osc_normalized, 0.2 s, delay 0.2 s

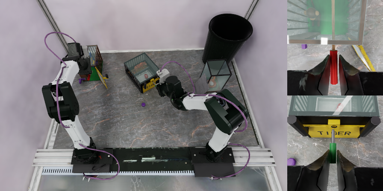R 378 -46 95, 76 50 -41, 55 -84 0, 11. L 468 364 134, 59 5 -81, 8 -100 0, 14. Camera -176 1 949, 50 4 -86, 0 -100 -4

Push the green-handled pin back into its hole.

[-0.004, 0.002, 0.000, 0.000, 0.000, 0.000, 1.00, 0.006, -0.024, -0.001, 0.001, 0.000, -0.019, 1.00]
